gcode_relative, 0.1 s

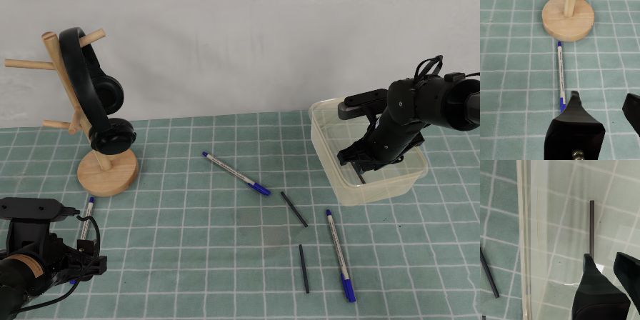R 456 -176 48, 21 6 -98, 26 -96 -1, 26. L 288 299 97, 64 -4 -77, -9 -100 -2, 50. Camera 35 38 641, 60 2 -80, -1 -100 -4

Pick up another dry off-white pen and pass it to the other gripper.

T1 G91 G1 X0.0 Y0.0 Z0.0 A0.0 B0.0 C0.0 S26.0
T2 G91 G1 X0.0 Y0.0 Z0.0 A0.0 B0.0 C0.0 S49.9
